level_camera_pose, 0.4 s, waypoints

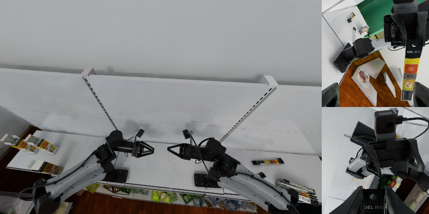R 43 567 199, -99 4 16, 10 93 37, 24. L -51 624 212, 99 10 -11, 4 -89 -45, 77. Camera 882, 0 78 62, 100 0 0
R511642300401504516510593537024 L487656303599510489504411455077

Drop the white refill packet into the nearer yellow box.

R507647300401507514512591540020 L491653298597506477496409459078
